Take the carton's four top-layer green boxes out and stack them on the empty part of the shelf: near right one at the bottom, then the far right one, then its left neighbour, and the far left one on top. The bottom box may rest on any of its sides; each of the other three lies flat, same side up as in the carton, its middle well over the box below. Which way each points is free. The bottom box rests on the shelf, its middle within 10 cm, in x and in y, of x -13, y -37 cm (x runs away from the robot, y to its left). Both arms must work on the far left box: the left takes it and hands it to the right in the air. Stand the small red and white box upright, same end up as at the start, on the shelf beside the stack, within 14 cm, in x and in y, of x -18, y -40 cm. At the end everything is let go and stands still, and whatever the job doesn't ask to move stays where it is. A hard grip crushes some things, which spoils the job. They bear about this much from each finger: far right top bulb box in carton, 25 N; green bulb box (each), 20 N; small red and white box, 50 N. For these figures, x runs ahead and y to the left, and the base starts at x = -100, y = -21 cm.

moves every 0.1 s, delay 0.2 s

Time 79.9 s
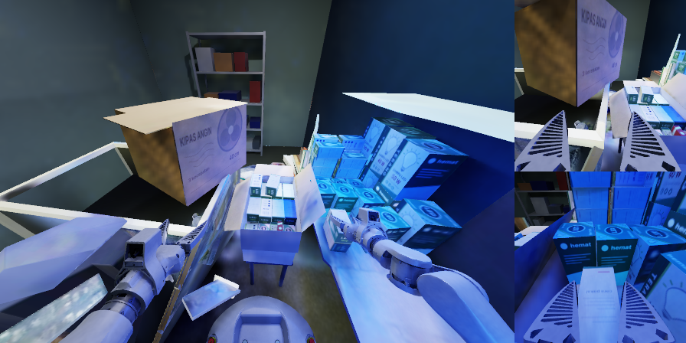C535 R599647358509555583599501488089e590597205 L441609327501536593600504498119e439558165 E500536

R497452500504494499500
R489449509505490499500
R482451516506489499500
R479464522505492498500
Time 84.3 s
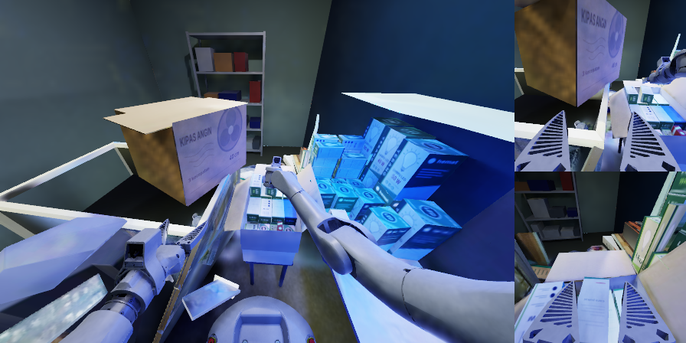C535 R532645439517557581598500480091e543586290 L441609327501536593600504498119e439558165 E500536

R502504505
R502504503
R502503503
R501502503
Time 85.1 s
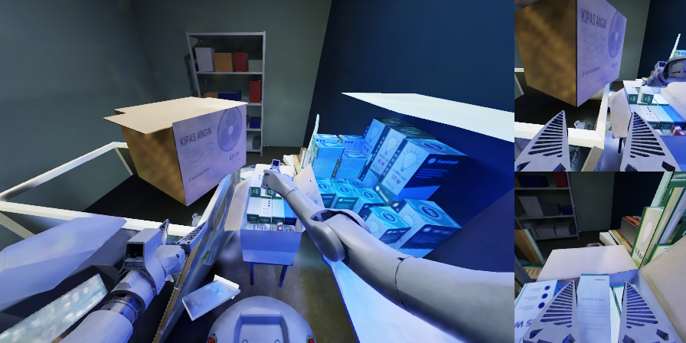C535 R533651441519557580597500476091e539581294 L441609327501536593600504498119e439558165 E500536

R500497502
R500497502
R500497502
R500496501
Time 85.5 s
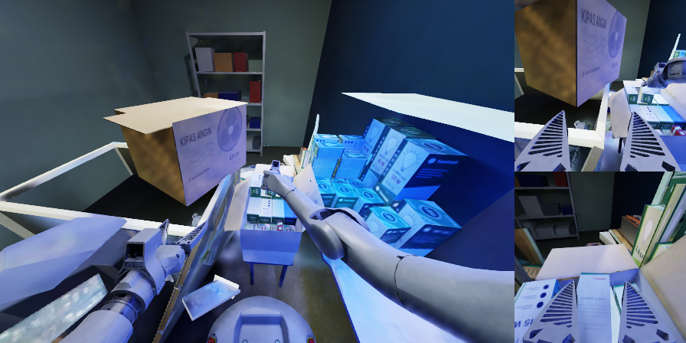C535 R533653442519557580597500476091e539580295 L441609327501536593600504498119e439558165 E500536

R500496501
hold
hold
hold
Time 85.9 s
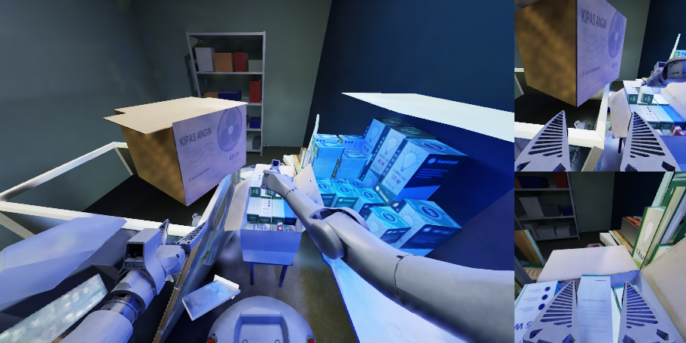C535 R533651442519557580597500476091e538580295 L441609327501536593600504498119e439558165 E500536

R499501500
R496502500500499500500
R494501501500498500500
R494501501
R495502501500498500500
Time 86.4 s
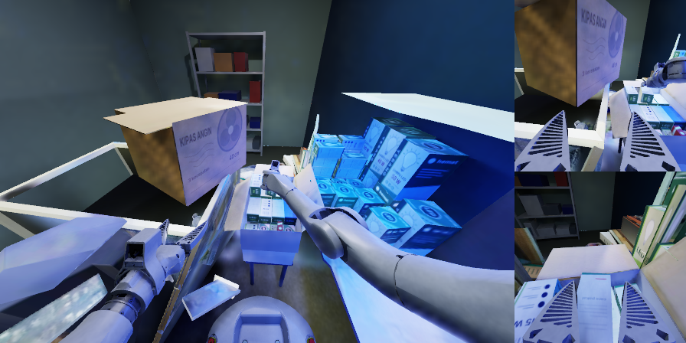C535 R532652442519557580597500477091e538580295 L441609327501536593600504498119e439558165 E500536

R494501501
R497502501
R498503501
R498503502501499500500e504501501
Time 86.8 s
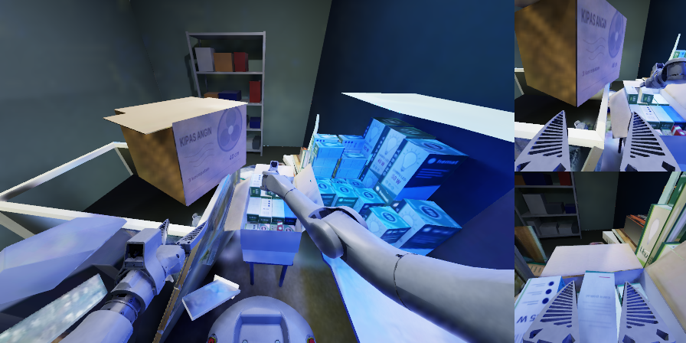C535 R530654442517558580598499479091e538579295 L441609327501536593600504498119e439558165 E500536

R498503501e504501501
R504504502
R501505501
R499501502
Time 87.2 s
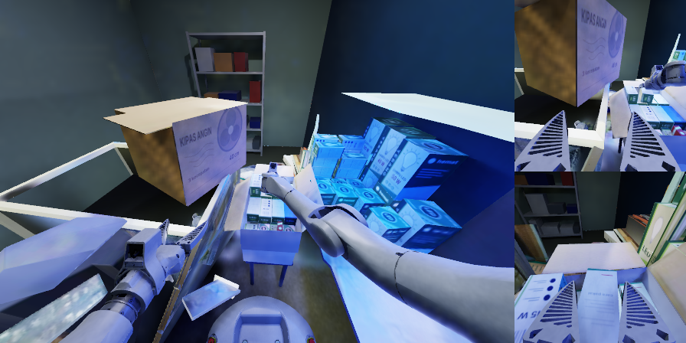C535 R529656442517557580598499480091e538579295 L441609327501536593600504498119e439558165 E500536

R499501502
R499503501
R499504501
R498504501
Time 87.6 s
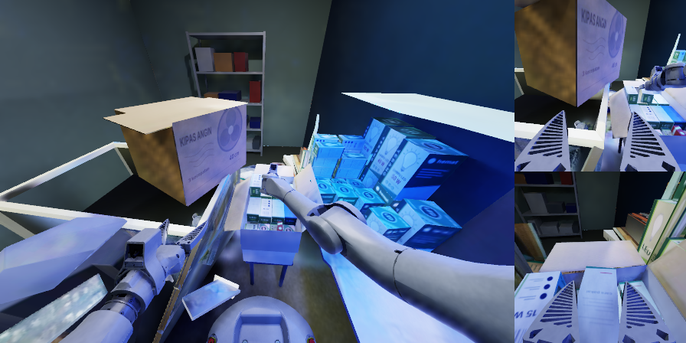C535 R530658442517557580598499480091e537578296 L441609327501536593600504498119e439558165 E500536

R498502502e501498502
R498500502500499501495e503501501
R508496504501501501495
R500502499500500501495
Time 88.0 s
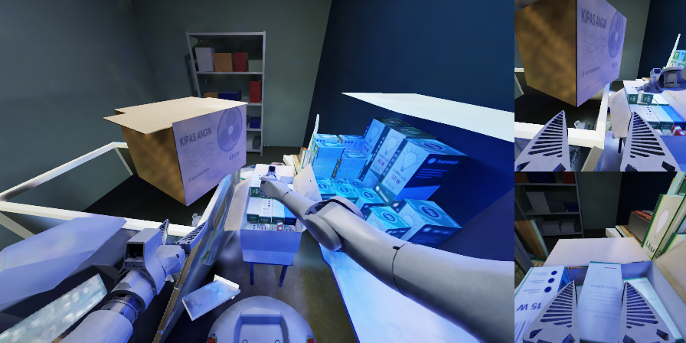C535 R528659442516557580598499481090e537577297 L441609327501536593600504498119e439558165 E500536

R499505497499500500495
R500503499499500500495
R499500500500500501495
R500500500500500501495
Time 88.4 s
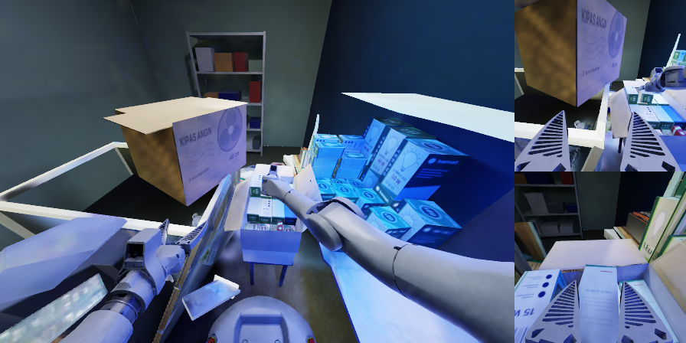C535 R530659442516557580598499481082e537577297 L442609327501536593600504498119e439558165 E500536

R501503498500500500495
R501502499500500500495
hold
hold
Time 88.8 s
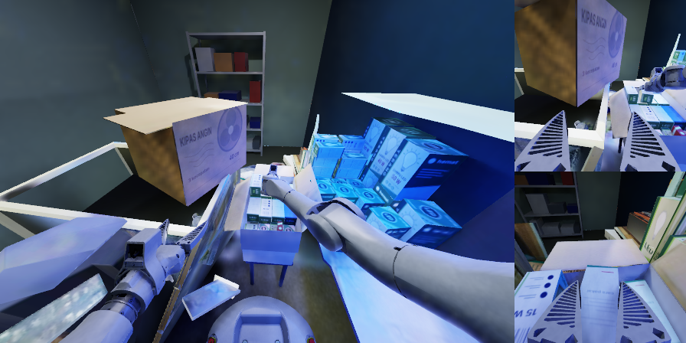C535 R529659442516557581598500481075e537577297 L441609327501536593600504498119e439558165 E500536

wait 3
R500500500500500500495
R500500500500500500495
R500499500500500500495
R500498500500500500495
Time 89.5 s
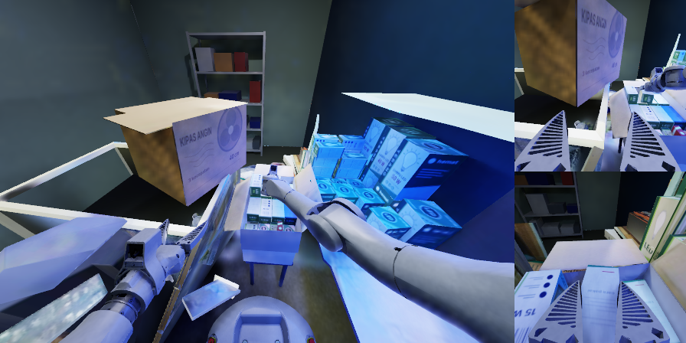C535 R529659442516557581598500481072e538577297 L441609327501536593600504498119e439558165 E500536

R500492500500500500495
R500485500500500500507
R499474500500498500500
R498466499501496500500
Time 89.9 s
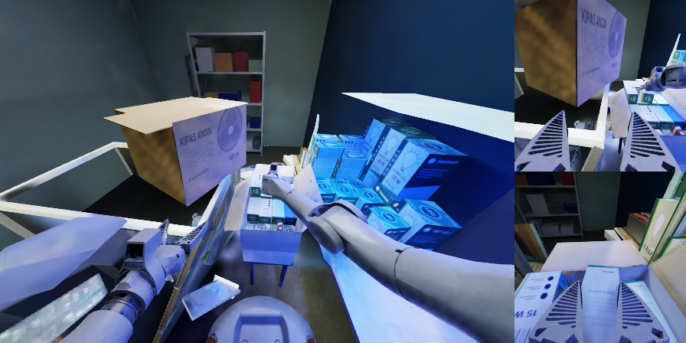C535 R529657442516557581598499481072e540579296 L441609327501536593600504498119e439558165 E500536

R498463498502491500500
R498466496503487500500
R500469496503487500500
R500473496502488500500
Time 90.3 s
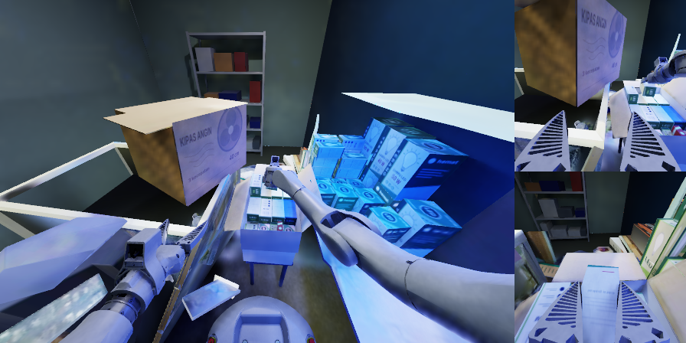C535 R528643442508555583600500490072e548586293 L441609327501536593600504498119e439558165 E500536

R501484498501494500500
R502495500
R498500499
R498499500
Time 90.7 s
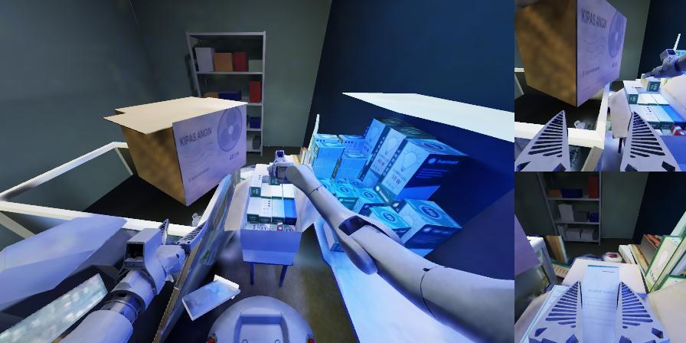C535 R529634441498553585600499503072e558590291 L441609327501536593600504498119e439558165 E500536

R498499500
R498499500
R498499500
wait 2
R500487494502497500500
R500475488503495500500
R504473483502494500500
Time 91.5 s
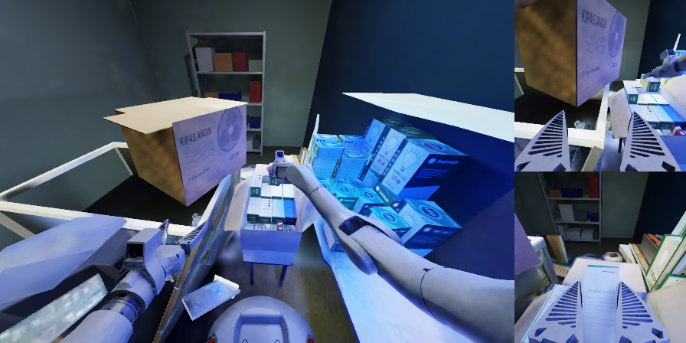C535 R528633440497553585600500504072e559590290 L441609327501536593600504498119e439558165 E500536

R504473481502494500500
R504472481503494499500
R502484487502496499500
R506484486501496500500 L505500507
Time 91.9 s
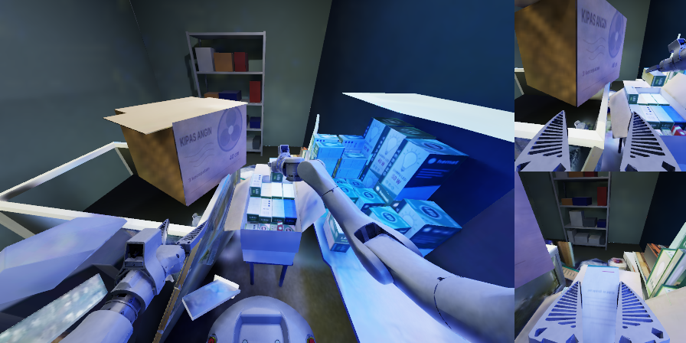C535 R528621434490549586599500512072e567593287 L441609327501536593600504498119e439558165 E500536

R508478481501495501500 L510500513499501500500
R510475478502495500500 L512498517499502500500
R506486484502497499500 L508497513
R510489482501498499500 L511496518499501501500
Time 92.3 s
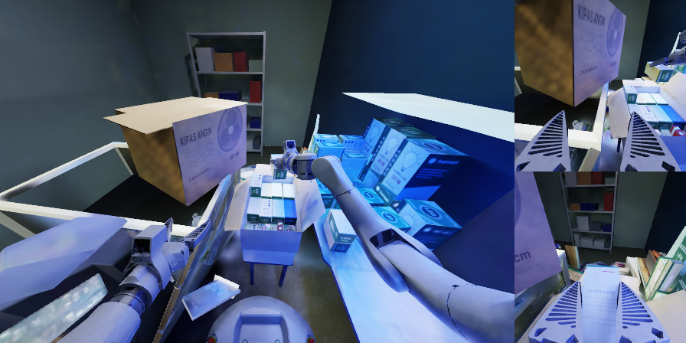C535 R530611427484547587598500518072e574595284 L444610330502537593600503497119e438563167 E500536

R515487477501497500500 L518498526498502501500
R519485474502497500500 L521494532499503501500
R512493481 L513493523
R514498480 L513493523500502500500
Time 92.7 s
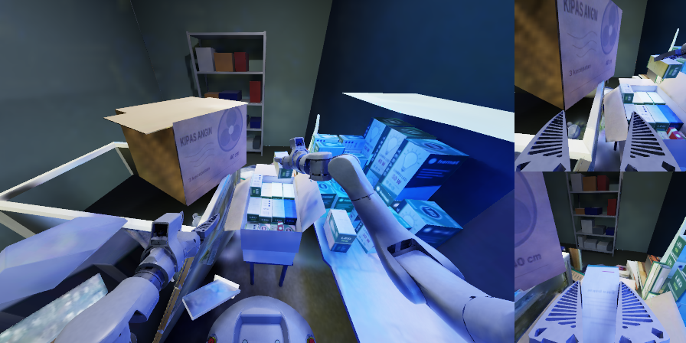C535 R535603419480544588597499522072e580596280 L451611338504540591600503494119e436576176 E500536

R521497476 L518497527498502500500
R525498473 L519494532499502501500
R517501481 L512492524e496527541
R517504481500501499500e521500481 L512495523500501501500
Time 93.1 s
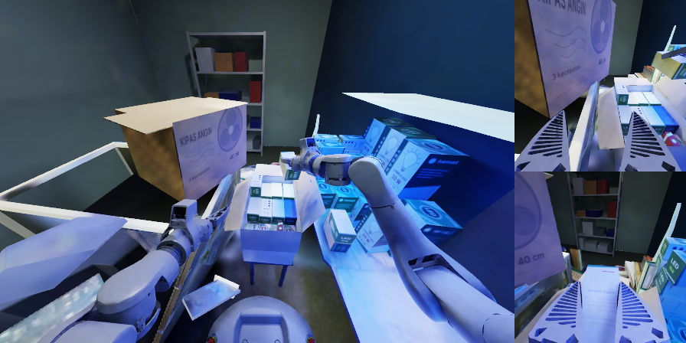C535 R542600411479543588597499523072e586597273 L458611347507543590600503491119e436592192 E500536

R523503477500502500500e526499475 L520499527498503500500
R530503476500503499500 L522497532498503500500
R519505483 L515495523
R517506482499501500500 L513496523499501500500
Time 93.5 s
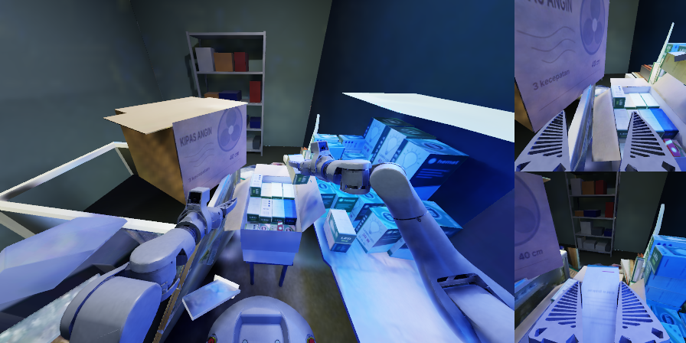C535 R551599402481543588598499522071e594598265 L465610357509545589599503488119e436602211 E500536

R523503478500502501500 L517501527498502500500
R525505474e522496466 L519499533498502500500
R515507481e518495475 L512498523
R517507481499502499500 L511499523499500500500
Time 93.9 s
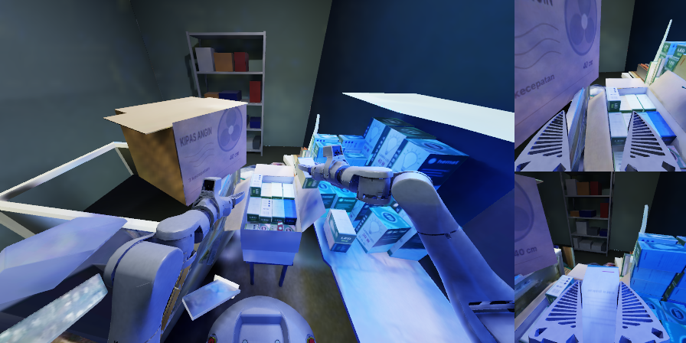C535 R560599395484543589598499519071e599598256 L472610366512547587599503485119e439608229 E500536

R523503477 L515504528498501500500
R525505474499502500500e513495465 L517504532497501500500
R515508481 L512502523497501501500
R514507481499501500500 L512504522496501500473e547497525
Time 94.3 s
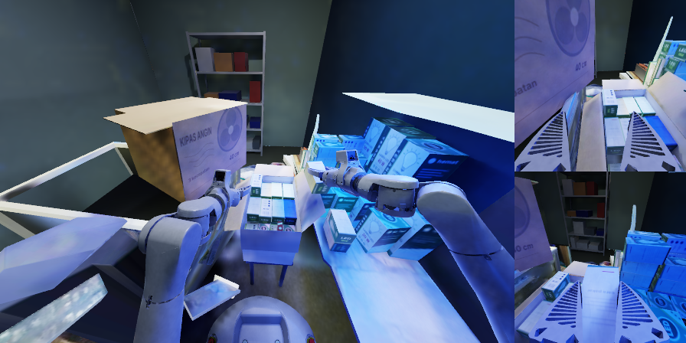C535 R570599386486543589599498516071e605596245 L478611377513548587599502484119e445609242 E500536

R522503478 L514508527495501500473e547495530
R526506474500502500500 L524510534495501499491e540492537
R517508481 L522504526497501498500e521493527
R516510481498502501500 L513503525498501499500
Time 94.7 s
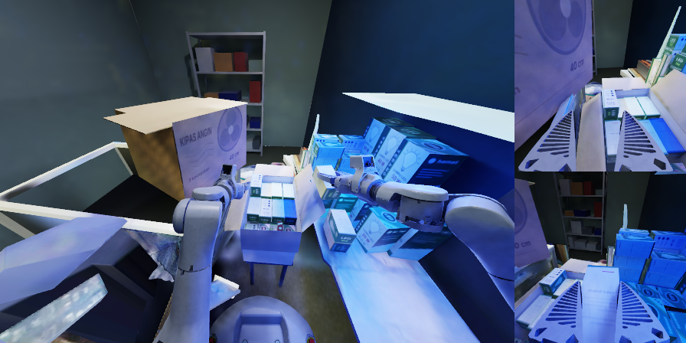C535 R578600378488543590599498515071e608594234 L482615386513552584599503483090e455608251 E500536

R524507479499503501500 L509510529498500500500
R526511475498503500500 L513511533498500500500
R517510482 L511506522
R514517485497502500500 L509506523498500500500
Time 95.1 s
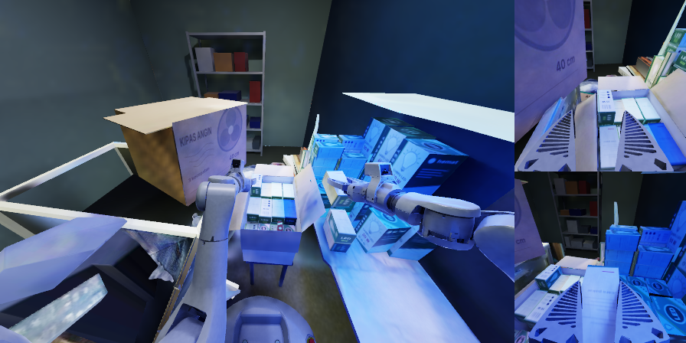C535 R587602370490544589599499511071e607593223 L487619397513556582598502483091e461605262 E500536

R518522484497504500500 L509513528497499500500
R521526482496504500500 L512513533498499500500
R514518487497503500500 L510508523
R510522492496503500500 L509508522498500500500e499491520
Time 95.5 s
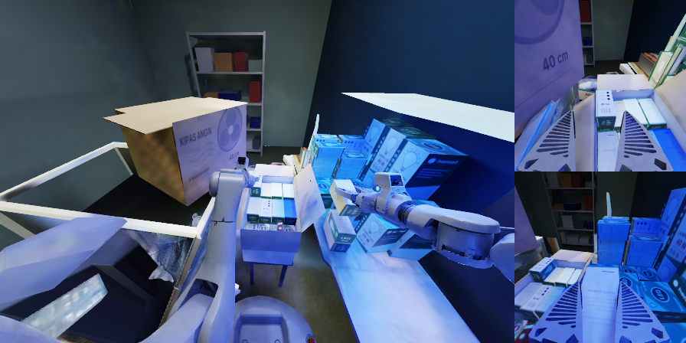C535 R593609363494547588600499508071e606591214 L490624407512559580599502484091e465602270 E500536

R508529494495504500500 L508514527497499500500e497488526
R509534493494504500500 L506514533498499501500
R508523495496503500500 L505508523
R505518498 L508507523498500500500
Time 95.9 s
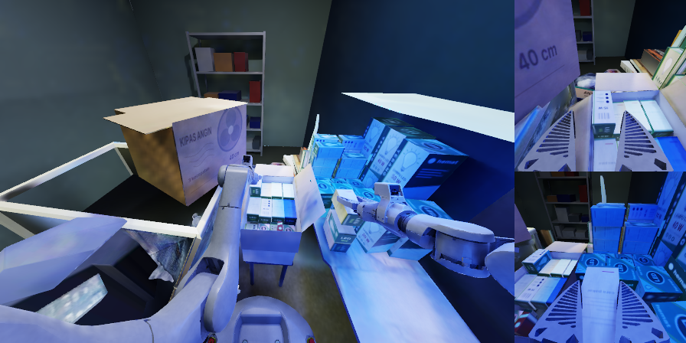C535 R596619360497553585600500504071e604591211 L494631417511562578599502485091e466597278 E500536

R503519499 L508514528497499500500
R502520499499501500500 L511513533498499500500e492478532
R502514499 L510506523e488484524
R503508500 L499508521499499502500
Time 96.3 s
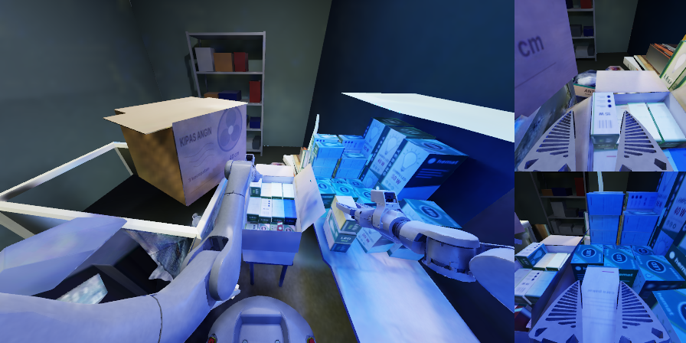C535 R597627359498555583600500502071e603591209 L497637427510565575599501486091e467592287 E500536

R503506500 L502514521
R501506500 L505512521499500500500
R501505500 L505509518e490480522
R501504500 L504505515499500500500e489481520
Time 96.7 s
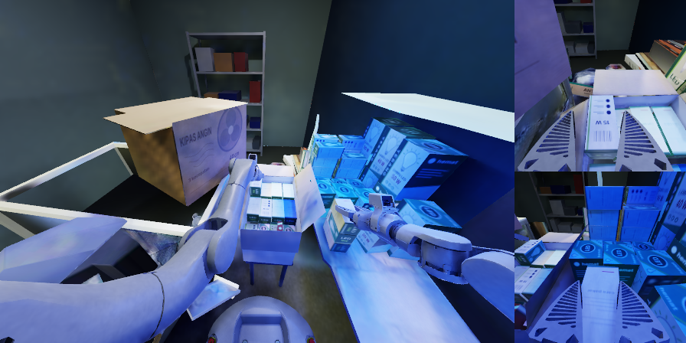C535 R597631358499556583600500501071e602591208 L498643435508567574599502486091e464585296 E500536

R501502500 L494507511
L498504508
L499506504
L499505503
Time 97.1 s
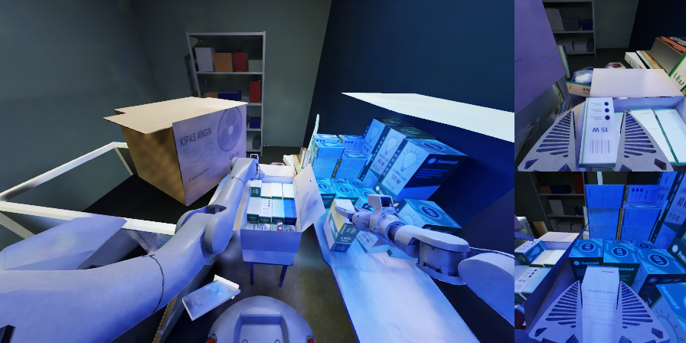C535 R597632359499556583600500501071e602591208 L500646439509568573599502486091e461579302 E500536

L499505503e491494506
L499504504e490493507
L492504505
L497503504
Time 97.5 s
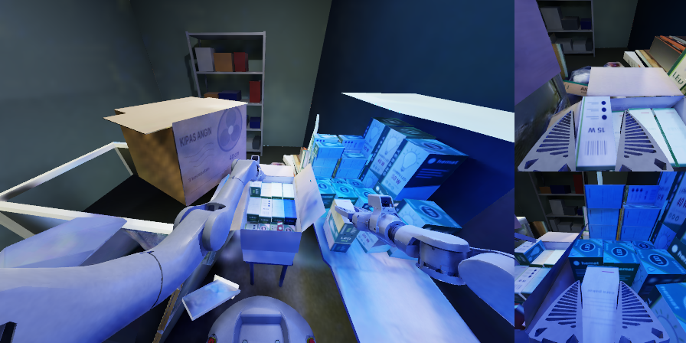C535 R598632359499556583600500501071e602591208 L501649440509568573599502486091e460577304 E500536

L500502502
hold
hold
hold
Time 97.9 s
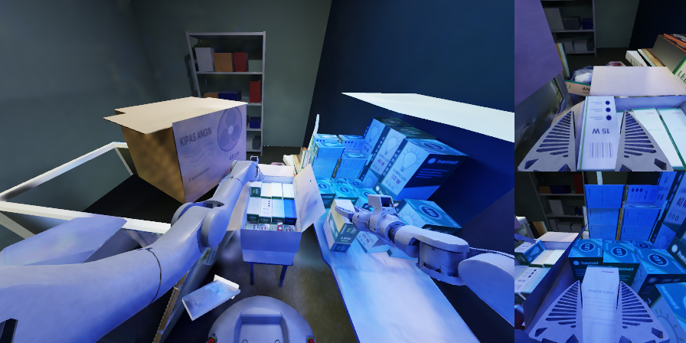C535 R598632359499556583600500501071e602591208 L500650441508568573599502486091e459575305 E500536

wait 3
R500500500500500500521 L500507501500499500500
R500500500500500500521 L501515501
R500492499500500500512 L503516500500499499500
R500484498 L503513501
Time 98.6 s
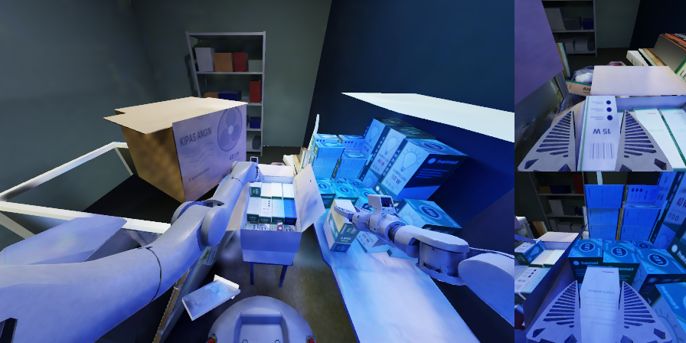C535 R598632359499556583600500501084e602591208 L499652442508568573599503487091e459575306 E500536

R499487498 L503508500
R499489499 L502502500500499500495
R499488499 L502500500500499499495e497495503
R499487500 L503499500500500499495e496496503
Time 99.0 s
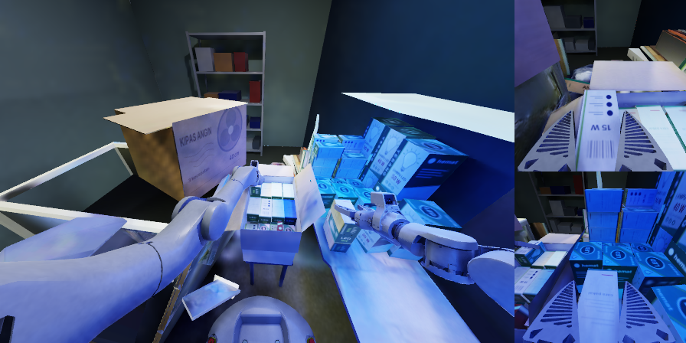C535 R598628358499556583600500501090e602591208 L500657442507568573599502488090e459572308 E500536

R499489500 L494500502500500501495
R499491500 L498498502500500500495
R499492500 L500499501500500500495
R499493500 L501500500500500500495
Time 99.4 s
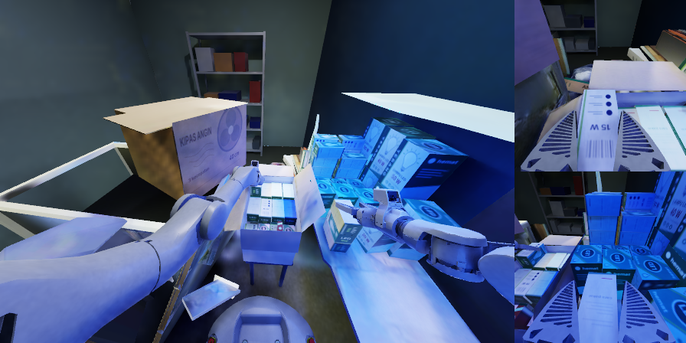C535 R598624357499556583600500501090e603592210 L500657442507568573599502489081e458571308 E500536

R499493500 L501500500500500500495
R499492500 L501500500500500500495
R499494500
R499497500
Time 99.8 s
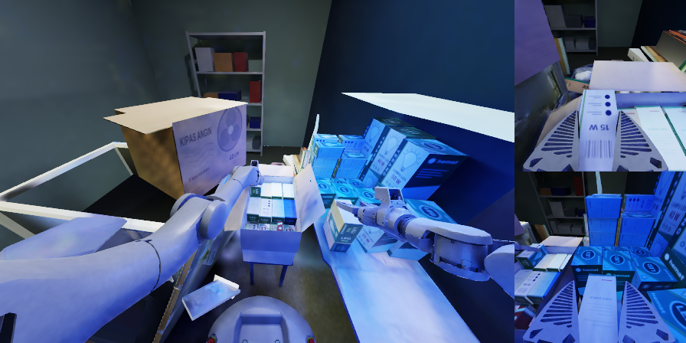C535 R598622357499556583600500501090e603592210 L500657442507568573599501489073e458571309 E500536

R499498500
hold
hold
hold
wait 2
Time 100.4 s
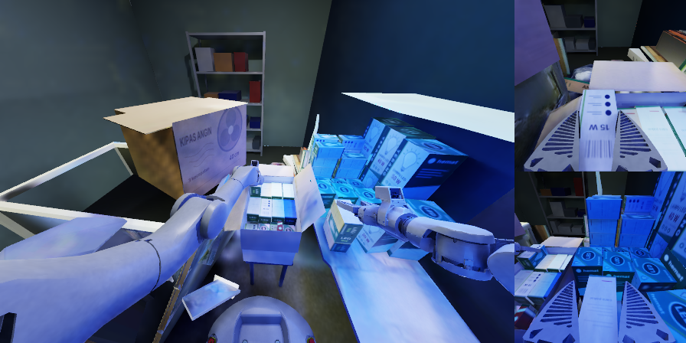C535 R598621357499556583600500501090e603592211 L500657442507568573599501489071e459570309 E500536

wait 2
L500500500500500500495
L500500500500500500495
R491497498504499496500 L500499500500500500495
R483495495508498492500 L500498500500500500495
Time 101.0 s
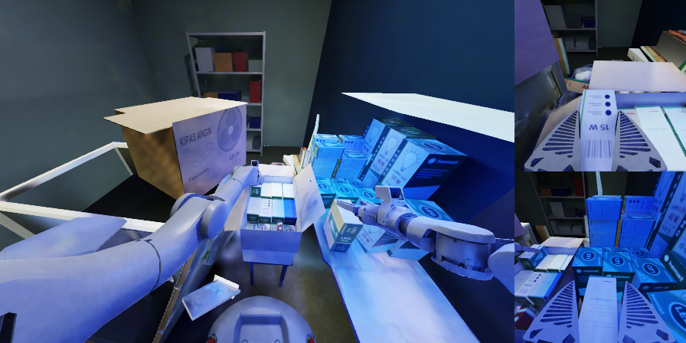C535 R597621357499556583600500501090e603591210 L500657442507568573599501489070e459571309 E500536

R475496490510497491500 L500491499500500500495
R474496489511497491500 L499485498500500500507
R475497489509497492500 L499476496500500499500
R479498491508497493500 L500470493500500497500e488516490
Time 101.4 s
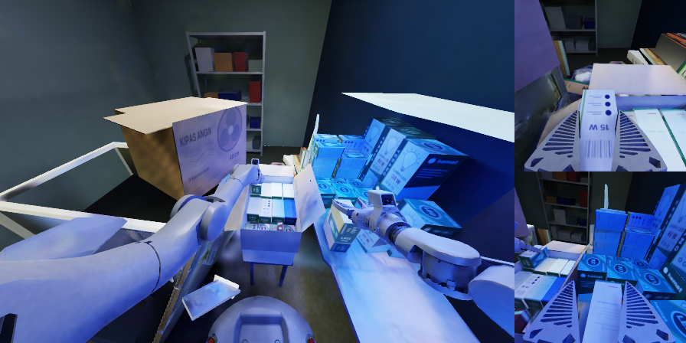C535 R591618356503545589599488503090e600588200 L501653442508567574599501489070e458572308 E500536

R483497494507497493500 L500473493501500496500e488514491
R484499495507498493500 L497474491502499495500
R483499496507498493500 L502473486502499492500
R483499496507498493500 L505472484502499491500
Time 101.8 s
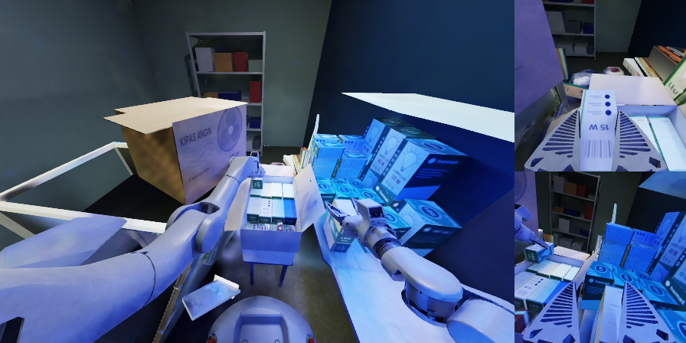C535 R583616354504533594597477504090e599583191 L503641440511565575599496488070e455578304 E500536

R482498498507498493500 L507476481502499491500
R480499500508497493500 L511477478502499490500
R480497502508497493500 L512478476502499490500
R480498503508498493500 L514481473502499490500e498520476
